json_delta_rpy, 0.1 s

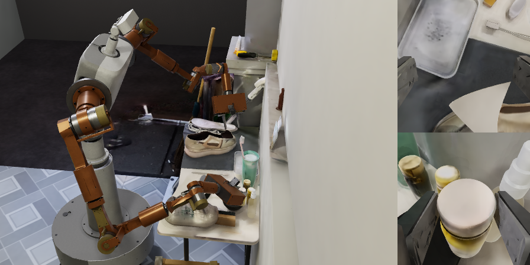R 558 -261 127, 63 56 -54, 67 -75 1, 32. L 503 135 185, 19 -56 -81, -95 -32 0, 57. Camera 519 -1561 1300, -9 82 -56, 99 10 0

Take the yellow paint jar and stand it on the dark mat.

{"right": {"position": {"x": -5.5, "y": 12.7, "z": 0.6}, "rotation": {"roll": -0.1, "pitch": 0.2, "yaw": 1.7}, "grip": 0.00}, "left": {"position": {"x": -1.5, "y": -4.3, "z": -2.9}, "rotation": {"roll": 0.3, "pitch": -0.2, "yaw": -1.4}, "grip": 0.66}}
